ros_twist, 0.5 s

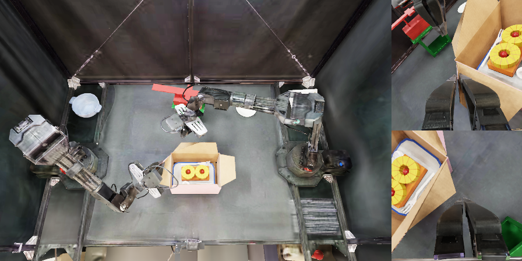R 79 39 144, -30 36 -88, 78 62 -1, 0. L -32 118 137, 74 -55 -39, -67 -63 -40, 2. Camera -308 4 1033, 42 -2 -91, -2 -100 1

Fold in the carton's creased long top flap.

right_twist: {linear: {x: -0.016, y: -0.161, z: -0.018}, angular: {x: 0.36, y: 0.40, z: 0.52}}
right_gripper: {position: 0.000}
left_twist: {linear: {x: 0.000, y: 0.000, z: 0.000}, angular: {x: 0.00, y: 0.00, z: 0.00}}
left_gripper: {position: 0.000}
